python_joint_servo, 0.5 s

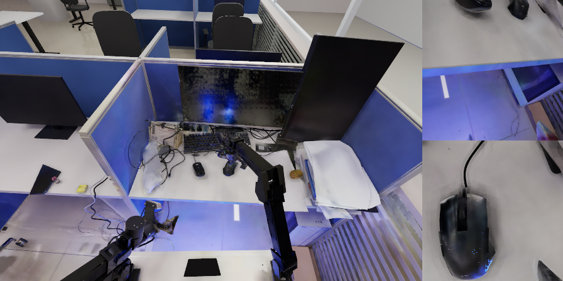R joints 23 130 116 -62 22 55, 484 -166 96, 33 -25 -91, -57 -82 2, 87. L joints -35 28 1 2 3 -23, 200 148 85, 69 -57 -45, -41 -82 40, 88. Camera -120 -9 893, 69 -3 -72, -2 -100 3
right.servo_j([0.408, 2.266, 2.026, -1.081, 0.377, 0.957])
right.gripper.move(0.087)
left.servo_j([-0.614, 0.483, 0.023, 0.031, 0.051, -0.408])
left.gripper.move(0.088)

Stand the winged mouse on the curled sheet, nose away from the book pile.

right.servo_j([0.437, 2.302, 2.071, -1.103, 0.348, 0.952])
right.gripper.move(0.088)
